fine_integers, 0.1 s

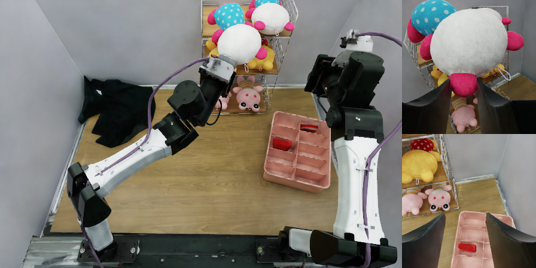R 394 -362 428, 96 -14 -25, -16 -99 -4, 53. L 414 -95 461, 85 -45 27, -41 -89 -20, 30. Camera -97 -38 907, 54 2 -84, 0 -100 -2
39427,-36179,42793,24252,-2318,18756,5307,41387,-9460,46093,16710,-6072,23201,2998

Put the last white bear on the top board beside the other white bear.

39421,-36178,42803,24237,-2316,18774,5360,44809,-9990,46594,15690,-7102,22671,1955
